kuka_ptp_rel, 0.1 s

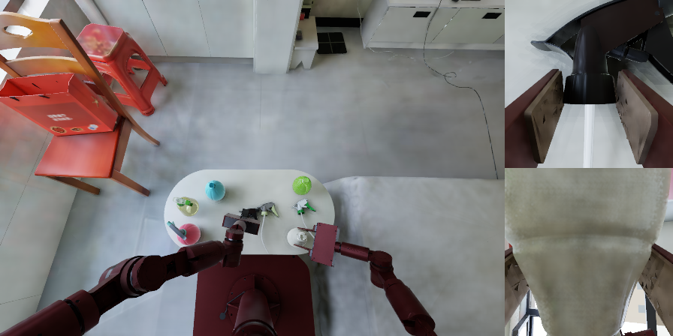R joints 111 -81 -90 -35 89 62 40, 294 -186 102, 25 81 -53, -96 29 0, 59. L joints 38 113 66 -17 -63 25 -86, 374 39 27, 27 -7 -96, -24 -97 1, 31. Base. Head 0 70. Camera 271 1 977, 35 0 -94, 0 -100 0

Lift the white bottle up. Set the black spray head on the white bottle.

R: PTP_REL {A1 0.00, A2 0.00, A3 0.00, A4 0.13, A5 0.00, A6 0.00, A7 -0.06}
R: GRIP(17.8)
L: PTP_REL {A1 0.34, A2 -0.02, A3 -0.81, A4 0.18, A5 0.81, A6 0.10, A7 -0.01}
L: GRIP(0.0)
